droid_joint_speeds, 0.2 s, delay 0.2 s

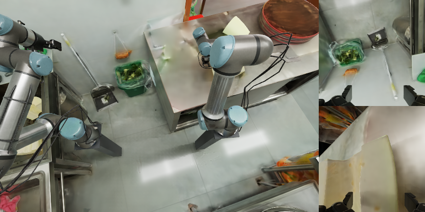R joints 89 -69 114 -119 -124 16, 463 -476 294, -23 -55 -80, 14 80 -59, 88. L joints 72 -125 112 -102 -82 -15, 376 508 649, 44 1 -90, 1 100 2, 87. Camera -270 -9 1331, 38 -2 -92, -8 -100 -1

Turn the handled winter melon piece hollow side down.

[0.00, -0.01, -0.01, 0.01, 0.00, 0.00, 0.62, 0.00, 0.00, 0.00, 0.00, 0.00, 0.00, 0.00]
